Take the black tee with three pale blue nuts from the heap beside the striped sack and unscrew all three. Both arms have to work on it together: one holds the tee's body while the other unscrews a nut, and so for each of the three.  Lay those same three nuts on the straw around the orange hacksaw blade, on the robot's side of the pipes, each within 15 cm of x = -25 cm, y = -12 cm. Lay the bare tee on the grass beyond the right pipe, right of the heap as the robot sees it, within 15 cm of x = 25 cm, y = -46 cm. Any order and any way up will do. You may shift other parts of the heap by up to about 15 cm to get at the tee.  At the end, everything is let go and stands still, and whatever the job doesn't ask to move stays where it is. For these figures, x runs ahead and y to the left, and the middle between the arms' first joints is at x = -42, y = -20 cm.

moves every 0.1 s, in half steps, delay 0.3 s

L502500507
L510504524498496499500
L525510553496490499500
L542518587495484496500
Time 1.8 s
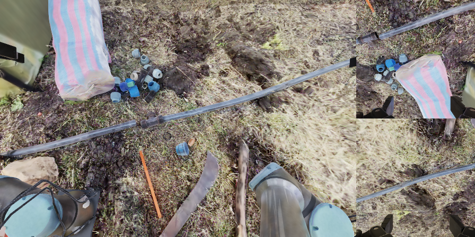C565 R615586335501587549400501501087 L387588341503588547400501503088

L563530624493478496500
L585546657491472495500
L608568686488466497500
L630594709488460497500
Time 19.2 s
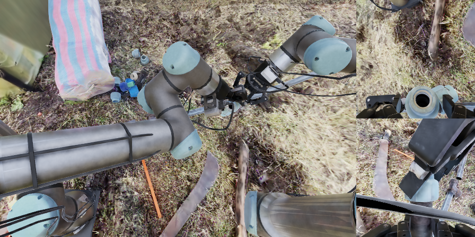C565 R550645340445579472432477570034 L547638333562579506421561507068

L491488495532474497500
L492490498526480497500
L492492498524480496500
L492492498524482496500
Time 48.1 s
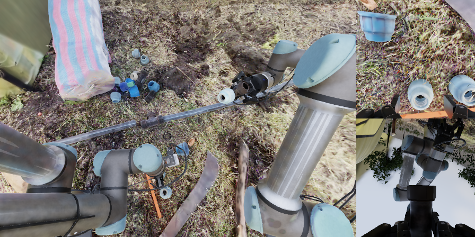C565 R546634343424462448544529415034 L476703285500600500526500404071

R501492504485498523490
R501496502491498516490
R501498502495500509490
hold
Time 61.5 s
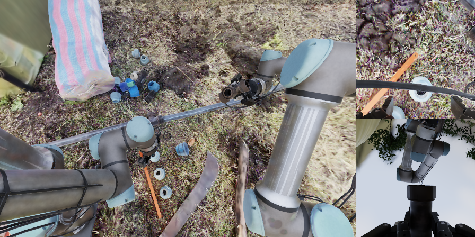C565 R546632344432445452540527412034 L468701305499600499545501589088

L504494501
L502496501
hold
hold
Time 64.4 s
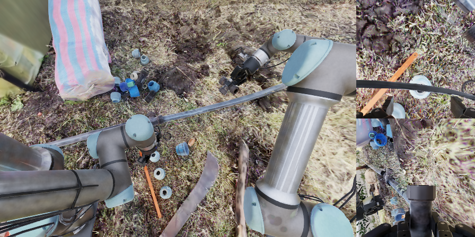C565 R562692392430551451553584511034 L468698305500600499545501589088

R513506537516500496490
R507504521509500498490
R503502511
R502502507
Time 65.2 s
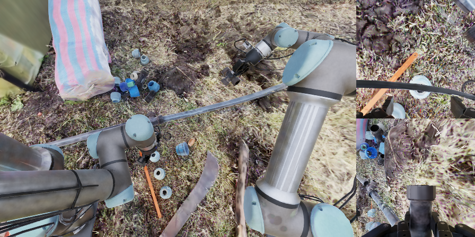C565 R566695407433564464557577530034 L468698305500600499545501589088

R501524498
R501530498
R501528498
R501526498
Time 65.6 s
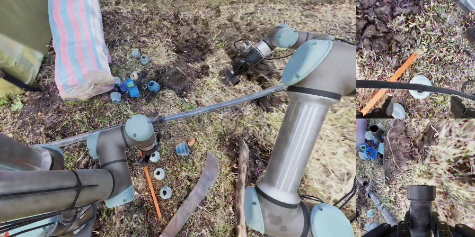C565 R567695407433564464557577531034 L468698305500600499545501589088

R499520498498500499517
R499514498498500499517
R499510498498500499517
R499506498498500499517
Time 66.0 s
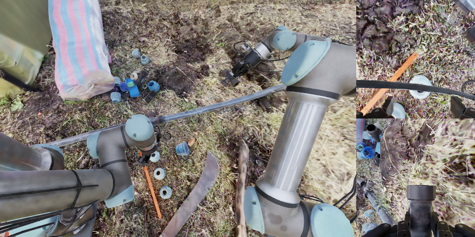C565 R567699408433564464557576531034 L468698305500600499545501589088

R504502501500500500512
R508500502
R517500507
R524500511
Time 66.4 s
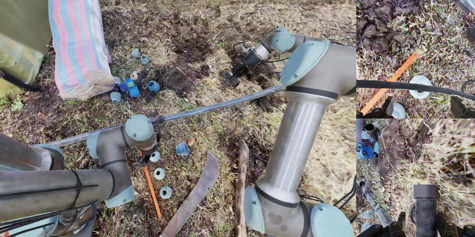C565 R567700408433564464557577530051 L468698305500600499545501589088

R530498513
R533498516
R531490515498500499507
R530482513498500499507
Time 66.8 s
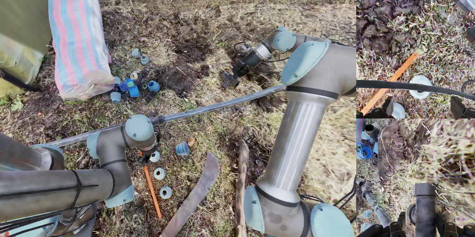C565 R568700409432564464557577531051 L468698305500600499545501589088

R524470511498500499515
R521464508500500500515
R517458507500500500517
R515454506500500500516
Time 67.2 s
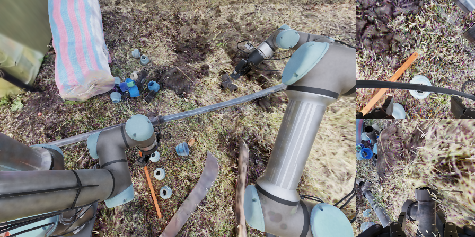C565 R572699411433564464557577530054 L468698305500600499545501589088

R513448506500500500517
R513448506500500500516
R511452505500500500513
R509458505500500500512
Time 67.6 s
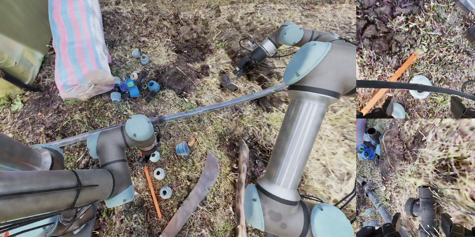C565 R574695411432564464557577530070 L468698305500600499545501589088

R508468502500500500505
R504478501500500500505
R502486501
R502490501
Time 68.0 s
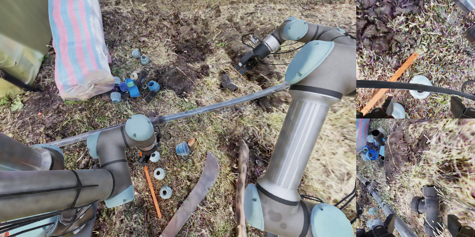C565 R575690412432564464557577530084 L468698305500600499545501589088

R500492500
R500494500
R501496498
hold
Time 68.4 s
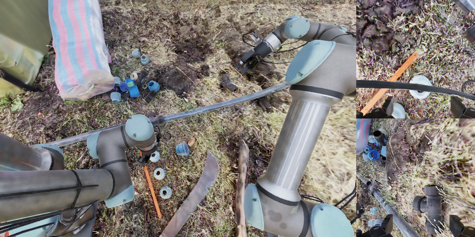C565 R576689412432564464556577530087 L468698305500600499545501589088

hold
hold
hold
hold
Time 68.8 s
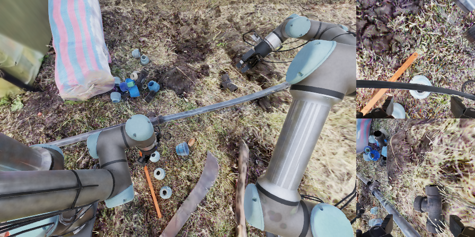C565 R576688412432564464557577530087 L468698305500600499545501589088

hold
hold
hold
hold
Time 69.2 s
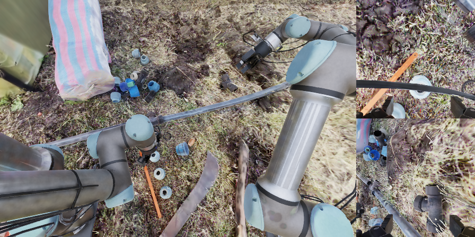C565 R576688412432564464557577530087 L468698305500600499545501589088

hold
hold
hold
hold
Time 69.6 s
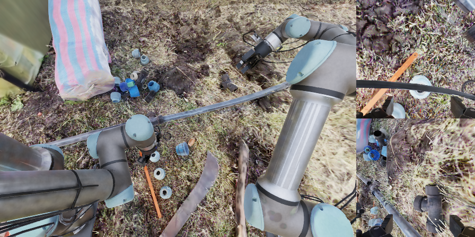C565 R576688412432564464557577530087 L468698305500600499545501589088

hold
hold
hold
hold
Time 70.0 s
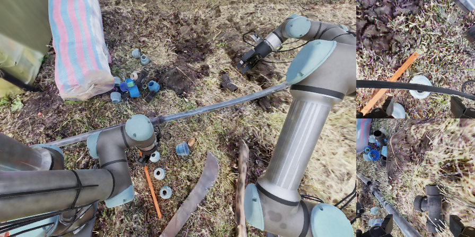C565 R576688412432564464557577530087 L468698305500600499545501589088

done
